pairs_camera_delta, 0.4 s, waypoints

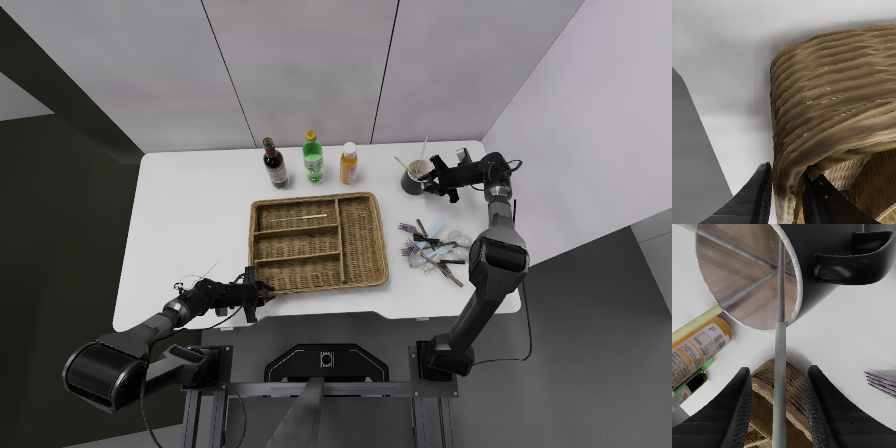R 265 -121 987, -56 4 83, 49 82 29, 29. L -187 194 934, 52 14 84, -9 -97 22, 17. Camera 1012, 1 -35 -94

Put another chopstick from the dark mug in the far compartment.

R: position x=-8 y=+1 z=+15 rotation rx=+0.3 ry=+0.8 rz=+0.1 grip=+1 | L: position x=+1 y=+0 z=+1 rotation rx=+0.0 ry=+0.5 rz=+0.0 grip=-9
